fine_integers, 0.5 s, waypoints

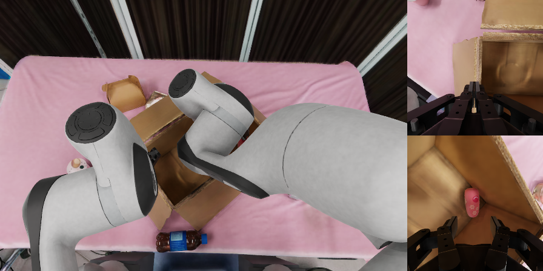R 437 -112 132, 1 -43 -90, -7 -90 42, 50. L 296 135 215, 0 0 -100, 66 -75 0, 1. Camera 161 -19 855, 36 0 -93, 2 -100 1
43693,-11154,13237,27010,-902,293,4967,29601,13550,21464,-29380,-11096,64,115

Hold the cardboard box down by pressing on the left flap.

44683,-11466,11534,27185,-1081,544,4979,29581,13611,21487,-29432,-10953,80,23
